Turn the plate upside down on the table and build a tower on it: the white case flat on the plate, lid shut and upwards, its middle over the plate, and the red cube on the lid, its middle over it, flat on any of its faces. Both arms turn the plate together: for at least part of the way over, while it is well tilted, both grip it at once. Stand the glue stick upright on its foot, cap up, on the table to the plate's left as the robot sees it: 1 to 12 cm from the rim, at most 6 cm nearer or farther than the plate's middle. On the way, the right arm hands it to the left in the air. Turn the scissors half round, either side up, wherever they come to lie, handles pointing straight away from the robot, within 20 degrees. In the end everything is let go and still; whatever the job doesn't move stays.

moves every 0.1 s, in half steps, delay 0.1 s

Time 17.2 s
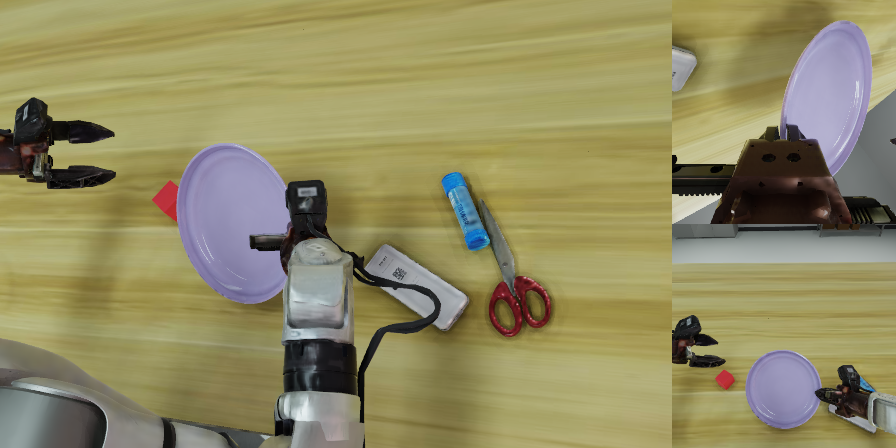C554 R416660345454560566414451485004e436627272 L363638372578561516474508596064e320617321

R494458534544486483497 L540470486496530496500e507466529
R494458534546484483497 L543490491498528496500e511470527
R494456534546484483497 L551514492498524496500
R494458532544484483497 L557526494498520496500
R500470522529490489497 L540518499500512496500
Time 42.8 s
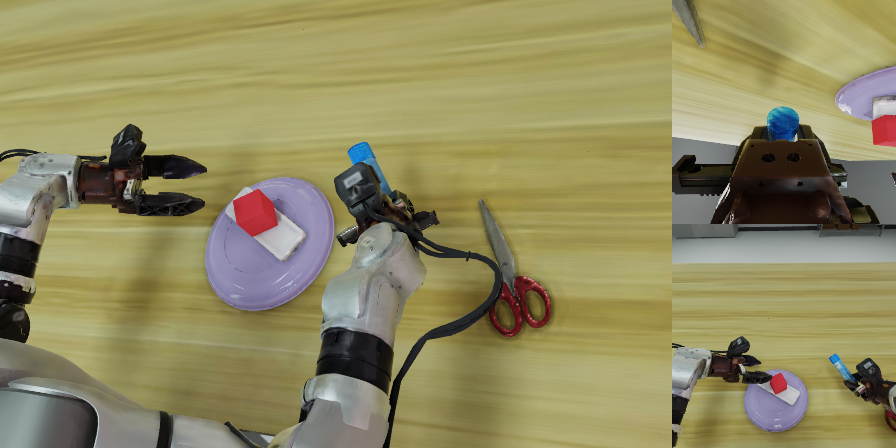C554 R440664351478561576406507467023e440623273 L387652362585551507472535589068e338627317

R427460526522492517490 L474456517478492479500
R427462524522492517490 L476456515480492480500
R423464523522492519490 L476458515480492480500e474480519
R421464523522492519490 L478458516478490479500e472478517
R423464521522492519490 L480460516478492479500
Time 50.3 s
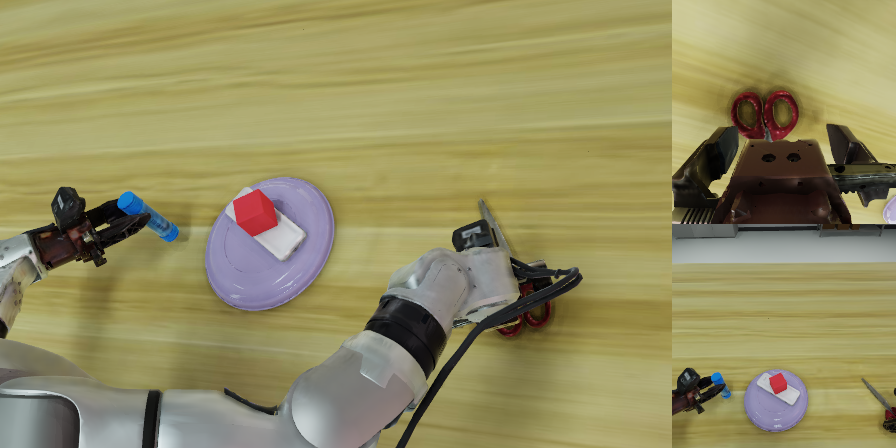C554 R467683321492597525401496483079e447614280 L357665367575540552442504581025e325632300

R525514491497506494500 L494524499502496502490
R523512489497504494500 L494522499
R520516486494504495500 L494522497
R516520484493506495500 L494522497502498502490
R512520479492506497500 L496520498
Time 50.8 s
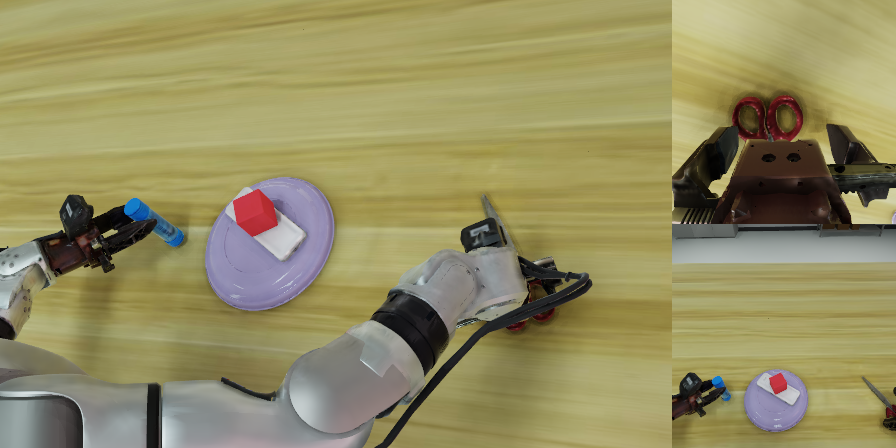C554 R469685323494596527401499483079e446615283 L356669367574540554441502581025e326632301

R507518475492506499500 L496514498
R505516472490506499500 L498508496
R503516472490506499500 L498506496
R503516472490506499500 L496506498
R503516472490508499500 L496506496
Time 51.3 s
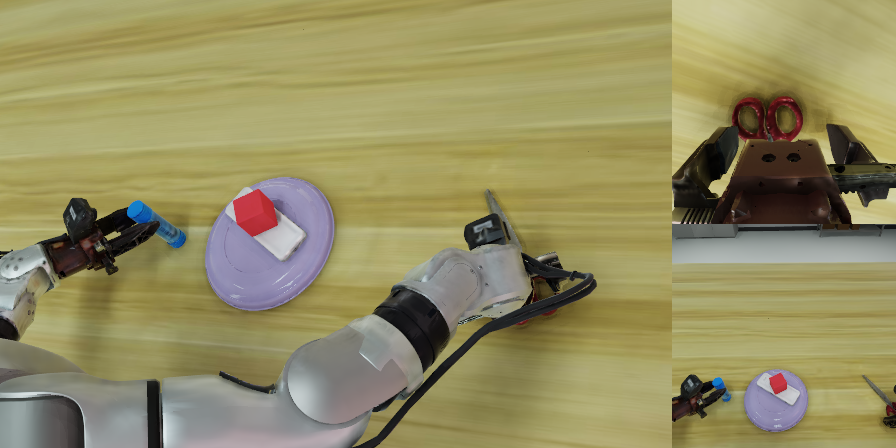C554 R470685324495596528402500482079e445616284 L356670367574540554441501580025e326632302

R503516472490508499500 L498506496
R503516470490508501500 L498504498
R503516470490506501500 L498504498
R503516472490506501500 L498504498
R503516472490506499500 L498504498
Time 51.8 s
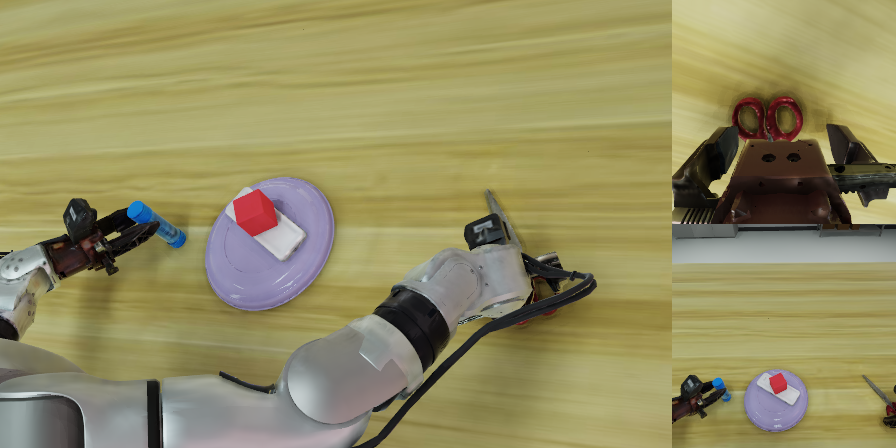C554 R470685324495596528402500482079e445616285 L356670367574540555440500580025e326632301

R503516472488508499500 L498504498
R501516472490506499500
R503516470488508501500
R501516470490506501500
R501516470490506501500
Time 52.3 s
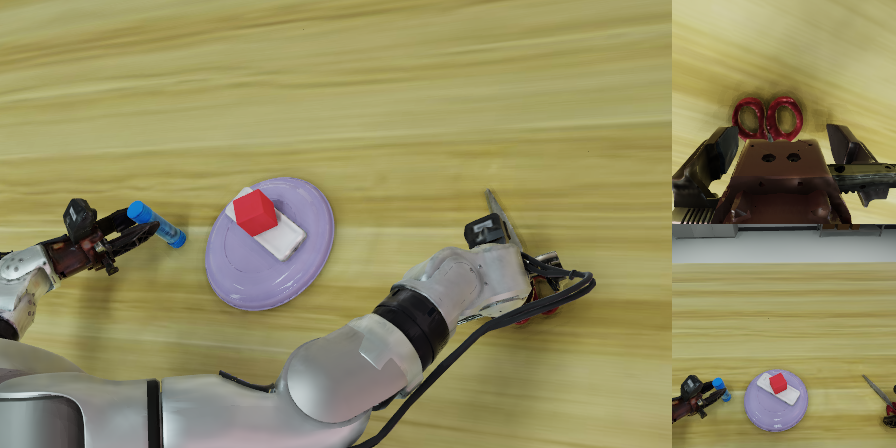C554 R470685324496596528402500483079e445616285 L356670367574540555440500580025e326632301

R501516472490506499500
R501516470490508501500
R503516470490508501500
R501516470490508501500
R501516470490506501500
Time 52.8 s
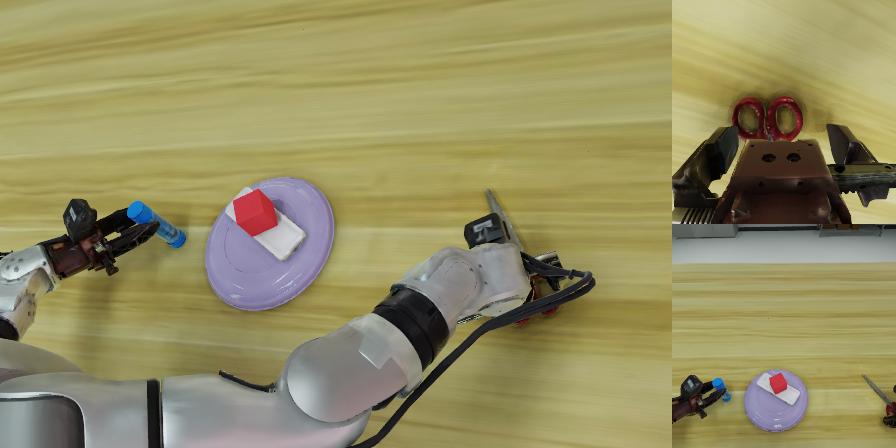C554 R470685324496596528402501482079e445616285 L356670367574540555440500580025e326632301

R501516472490506501500
R501516470490508501500
R500504486496504502500
R500492502500500500500
R504482498502506502500
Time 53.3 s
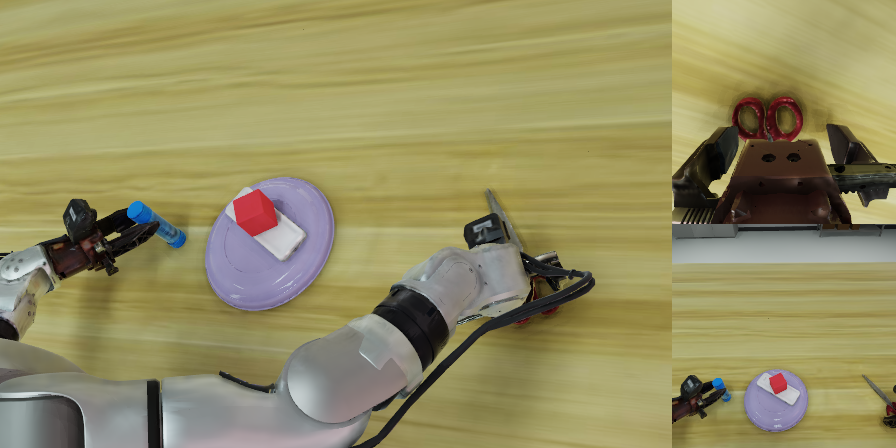C554 R470685324496596528402501482079e445615285 L356670367574539555440500580025e326632301

R513474495504514502500
R530476497504516498500
R538486500502512498500
R535502496500508496500
R526514487496506496500
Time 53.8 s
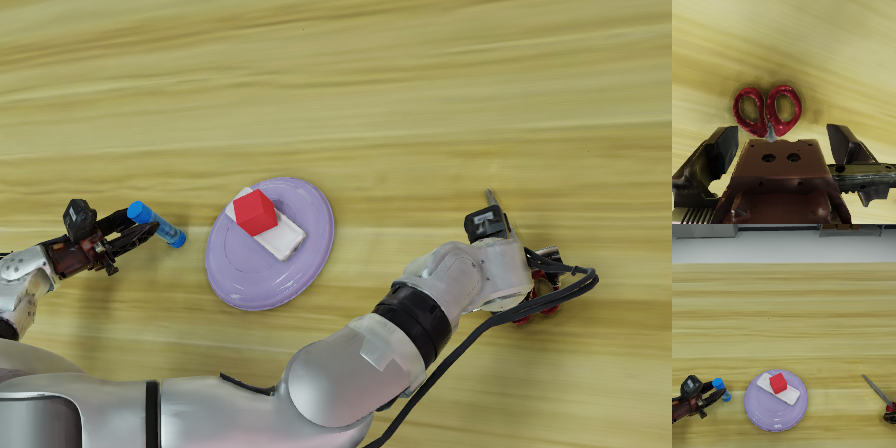C554 R470682326493595531401497485079e446615284 L356670367574539555440500580025e326632301

R520518484496506496500
R519510488496506496500
R519510488496504496500
R517514488496504496500
R515516488496504496500
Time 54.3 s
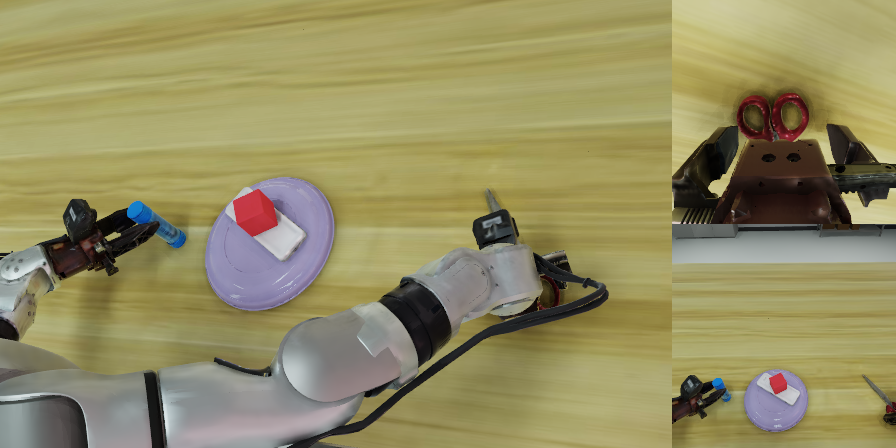C554 R471685326493595531401497485079e444615289 L356670367574539555440500580025e326632301

R520512480495506493500
R520506482494506495500
R518504484494506495500
R516502486494506497500
R515502488494504497500
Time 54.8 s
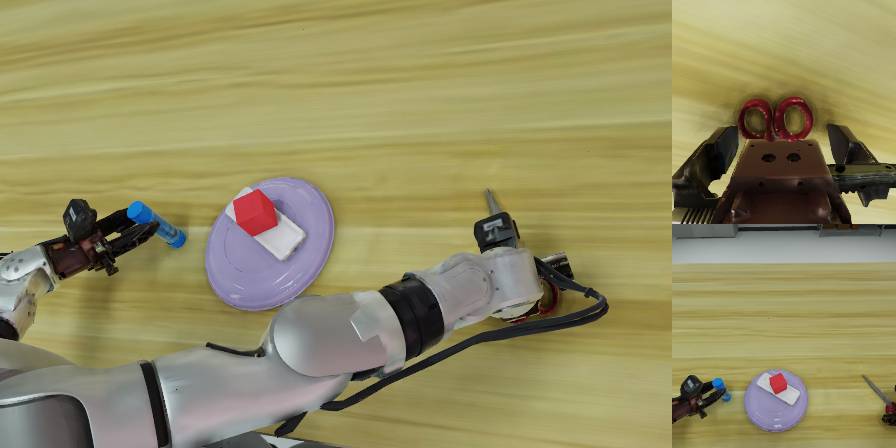C554 R472687326494595532401499485079e442615293 L356670367574539555440500580025e326632301

R513502487494504497500
R513502487496506498500
R513502489496504498500
R511502491
R509502491
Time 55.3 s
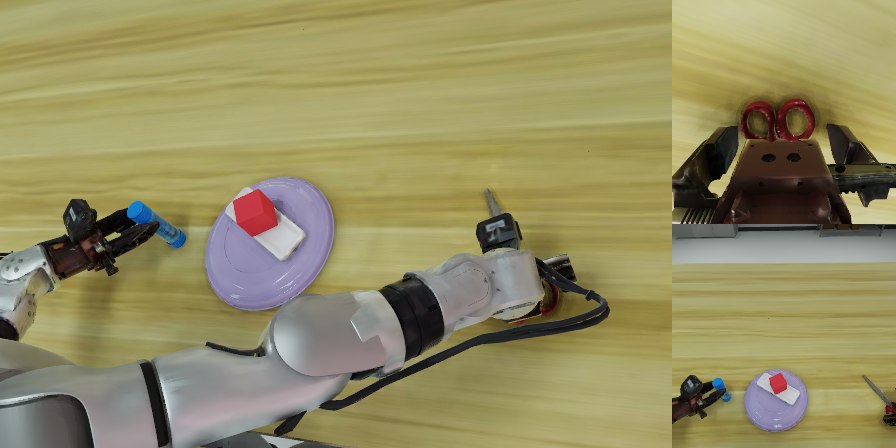C554 R472687326495595531401499486079e442615294 L356670367574539555440500580025e326632301

R507502493
R505502494
R505502494
R502502496
hold
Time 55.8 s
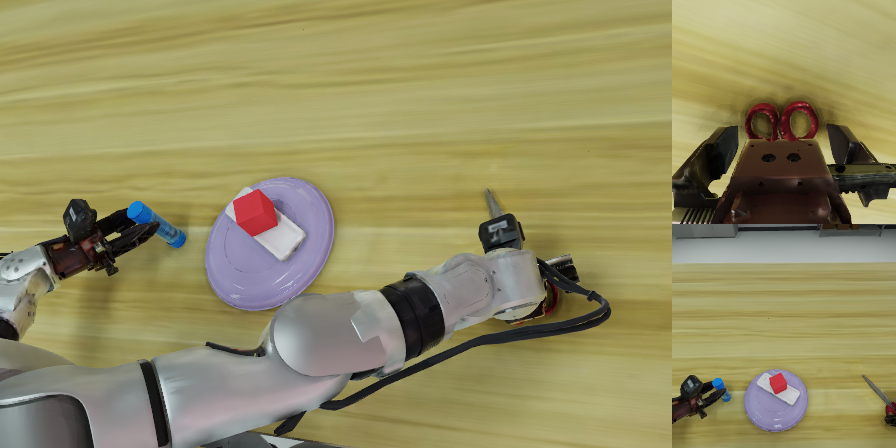C554 R473687325496595531401500487079e442615294 L356670367574539555440500580025e326632301

hold
hold
R498502498500500500460 L500500500500500500540
R498502498500500500460 L500500500500500500540
R502500500500500498460 L502492502504502498539
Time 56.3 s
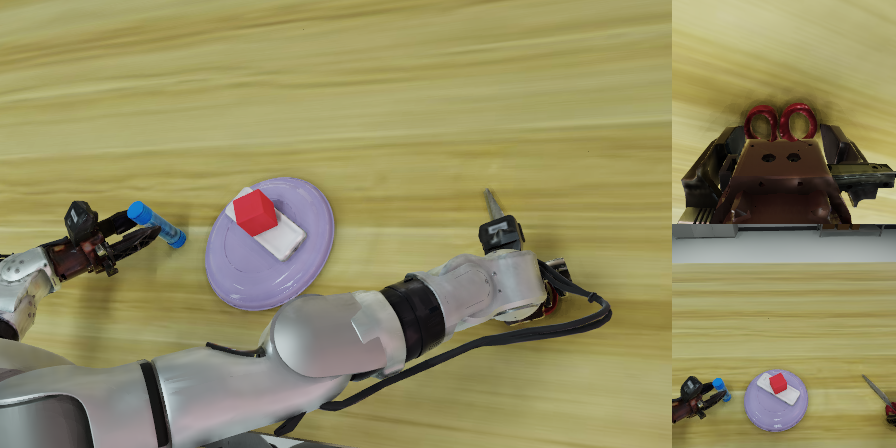C554 R473687325495595530401499487063e442615293 L355673365573543554439503579051e326632301

R502500502500500498460 L507480511508502499519
R502500502500500498460 L507484511506502499505
R502500502500500498460 L505488509
L504494502
hold
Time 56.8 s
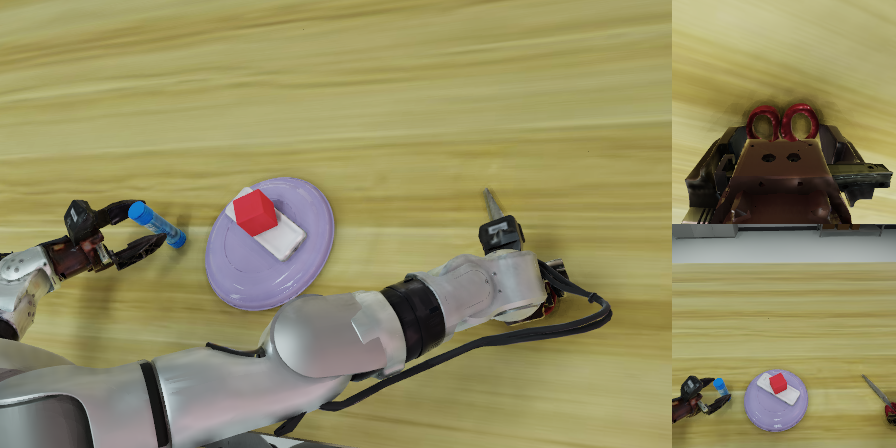C554 R473687325495595530401499487063e442615293 L355671367573541554440501580070e326632301

hold
hold
R498474500500484498490 L485494490
R492448497500468498490 L470486481
R473440509504458504490 L449474472
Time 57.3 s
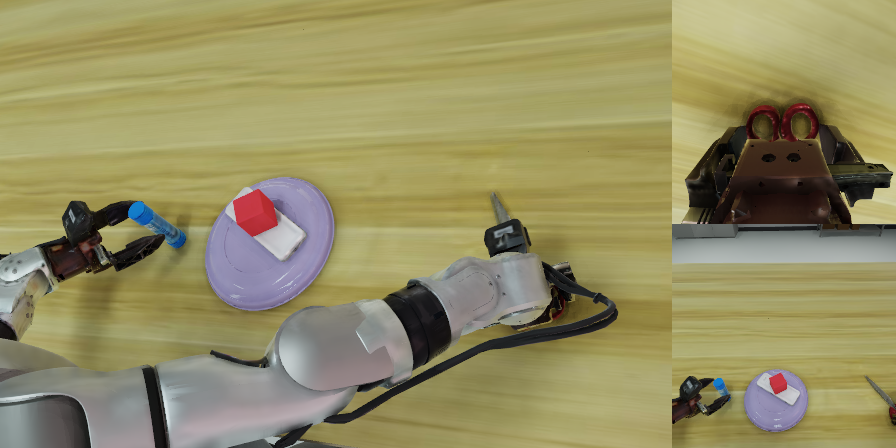C554 R476685317498597523402503482063e444615289 L353671365573542554440501580070e325632299

R456442549511456509490 L439464469
R466458536509466507490 L443466473
R471470527506462503490 L449466474
R466476530506456503490 L449468474
R464482532504450500490 L454474479
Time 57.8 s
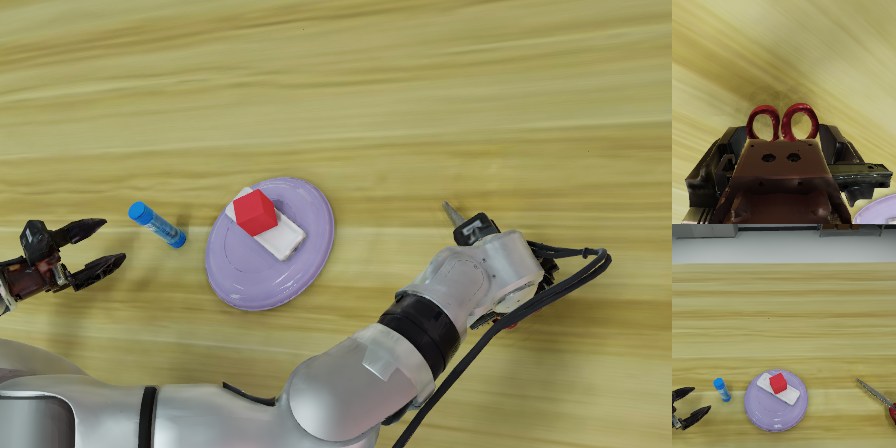C554 R469678322488596523411500455063e448612281 L342665358573541554440501580070e319630292

R464482532504450500490 L465478486
R464482530504450498490 L481486494
R465480528504450500490 L488492499
R465480528504450500490 L492498501
R465480528504450500490 L492500501
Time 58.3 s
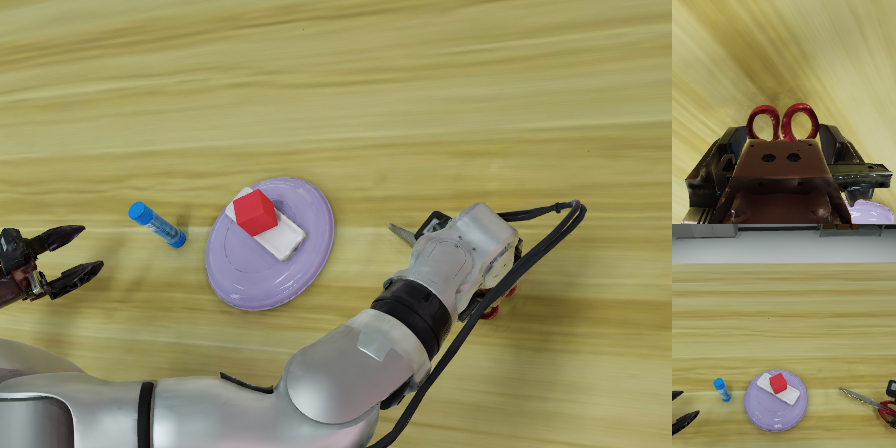C554 R463677325482597517431500427063e448611283 L338662356574540554440501580070e317629290

R465482526502450500490 L492500499
R463484528502450500490 L492500501
R463484528502450500490 L492500499
R463486524502450500490 L496500500
R463484524502450500490
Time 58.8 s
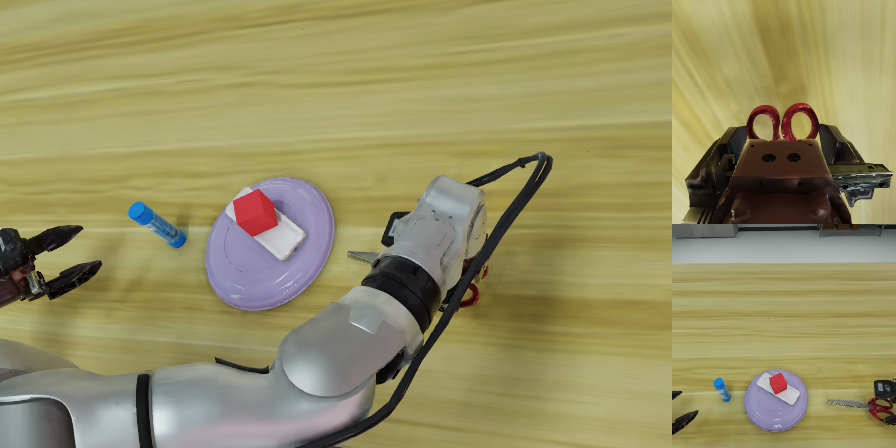C554 R457675328480597509460500408063e447610287 L338662356573541555440501580070e316629290

R463484524502450502490
R463486524502450502490
R466488520502450500490
R468490515502450500490
R470490513502450500490
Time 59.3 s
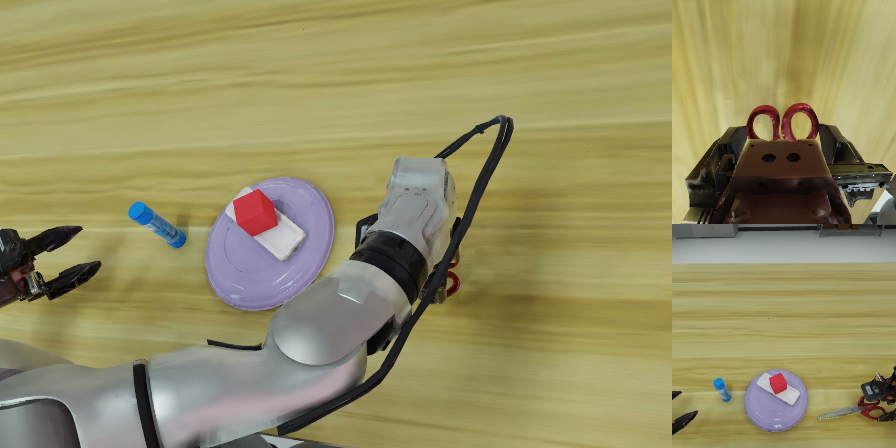C554 R451675330479598501490499400063e446610292 L337662356573541555440501580070e316629290

R470492513504450500490
R473494511504450500490
R475494511506450501490
R472494513506450501490
R475494511506450501490
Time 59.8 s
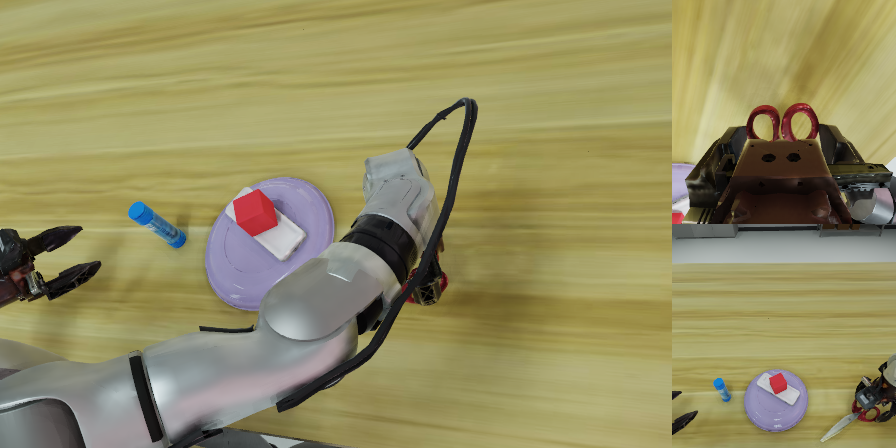C554 R446675330482598494528499404063e444610296 L337662356573541555440501580070e316629290

R473494511504450500490
R475494511504450500490
R475494509504450500490
R475494509504450500490
R475494509504450500490
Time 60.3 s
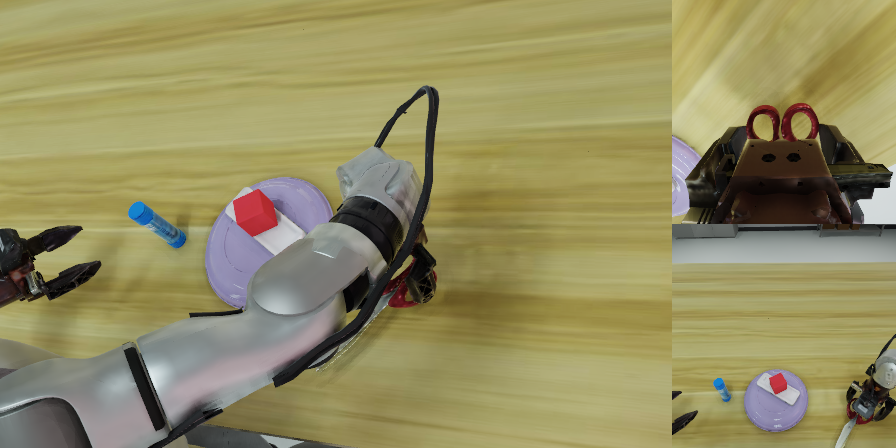C554 R443676330486598490557499418063e442609300 L338662356573541555440501580070e316629290

R473494511504450500490
R475496509504450498490
R475496509504450498490
R473494511504448500490
R473498511504450500490
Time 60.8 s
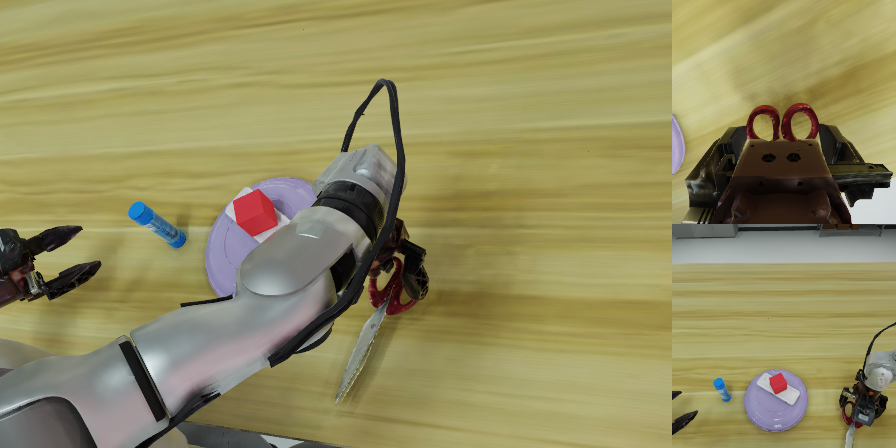C554 R439677330491599487581500441063e440608303 L338662356573541555440501580070e316629290

R475504509504450498490
R481514510504462500490
R487518513504472500490
R493518511502484500490
R501514510502488498490
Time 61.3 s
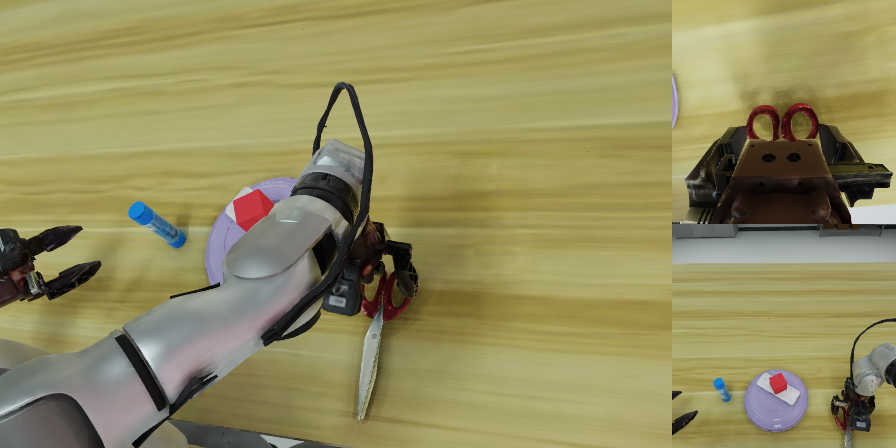C554 R435682329494599486594501466063e436609306 L338662356573541555440501580070e316629290

R499510512502490498490
R501508512502492498490
R498508514502492498490
R498508514502492498490
R501504512502494498490
